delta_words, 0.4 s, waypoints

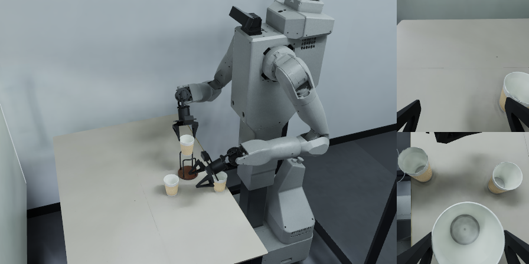R -57 1098 1553, 11 82 -56, -97 -5 -26, 72. L -17 1160 1323, -87 36 -33, -35 2 94, 89. Camera 1317, 0 56 83, 100 0 0

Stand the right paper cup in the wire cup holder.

R right 8 down 77 near 6 tipaway 1 ccw 1 tipright 3 close 1 L down 1 away 3
